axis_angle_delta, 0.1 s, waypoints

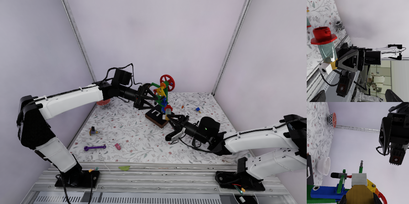R 218 -66 231, 61 79 2, -10 5 99, 28. L 240 16 319, -16 -93 -32, -24 -28 93, 72. Camera -176 4 666, 77 2 -64, 1 -100 -2

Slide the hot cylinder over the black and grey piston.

right position: -1.0 1.1 3.9; rotation: 0.82 -0.56 0.15 8.5; gripper: 0.0
left position: 0.1 0.0 -0.2; rotation: 0.27 -0.68 -0.68 0.3; gripper: 7.3
